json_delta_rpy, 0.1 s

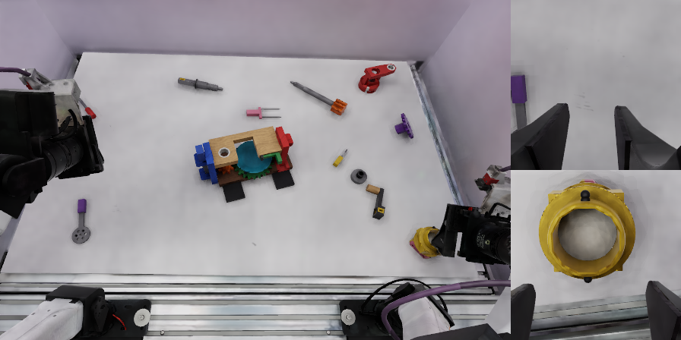R 142 -435 103, 50 -7 -86, -12 -99 1, 63. L 280 310 199, 68 14 -72, 17 -98 -2, 28. Camera -2 3 704, 46 -3 -89, 0 -100 3

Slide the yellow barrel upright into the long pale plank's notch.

{"right": {"position": {"x": 0.0, "y": 0.5, "z": 0.3}}, "left": {"position": {"x": -0.3, "y": 3.2, "z": 0.8}, "rotation": {"roll": -0.2, "pitch": 0.1, "yaw": -0.1}}}
